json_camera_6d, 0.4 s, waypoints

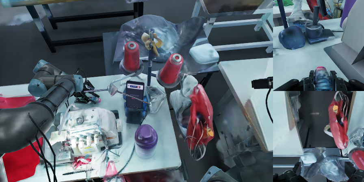R 421 -28 684, -8 0 100, -99 11 -7, 88. L -216 44 1104, 77 51 39, -32 83 -47, 36. Camera 1019, 0 -48 -88
{"right": {"position": [0.421, -0.028, 0.684], "rotation": [0.109, 0.994, 0.006, -0.991, 0.109, -0.075], "gripper": 0.088}, "left": {"position": [-0.216, 0.044, 1.104], "rotation": [0.560, -0.235, -0.794, -0.315, 0.826, -0.467], "gripper": 0.036}}

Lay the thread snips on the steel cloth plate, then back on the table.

{"right": {"position": [0.421, -0.028, 0.684], "rotation": [0.109, 0.994, 0.006, -0.991, 0.109, -0.075], "gripper": 0.088}, "left": {"position": [-0.358, 0.031, 0.993], "rotation": [0.534, -0.185, -0.825, -0.414, 0.794, -0.446], "gripper": 0.000}}
